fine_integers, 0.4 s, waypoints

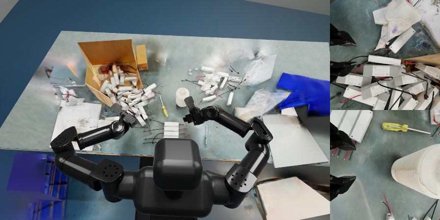R 424 -118 84, 25 11 -96, 40 -92 0, 56. L 359 289 93, 13 16 -98, 78 -63 0, 33. Camera 37 37 1213, 36 1 -93, 5 -100 1
42397,-11813,8392,-29909,-6153,-4241,5627,35870,28880,9285,-27387,-13148,-2869,3332

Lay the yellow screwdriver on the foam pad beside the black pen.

41339,-14819,9092,-29971,-6154,-4181,6410,38419,22903,9460,-28422,-11220,-3019,3978
